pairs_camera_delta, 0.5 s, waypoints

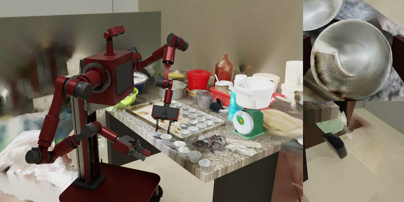R -30 263 1441, 86 46 -20, -24 3 -97, 92. L 66 178 1792, -18 97 -14, -94 -13 31, 66. Camera 820, 0 -94 -34

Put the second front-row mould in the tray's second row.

R: position x=+0 y=+0 z=+0 rotation rx=-0.1 ry=+0.0 rz=+0.0 | L: position x=+0 y=-25 z=-8 grip=-3
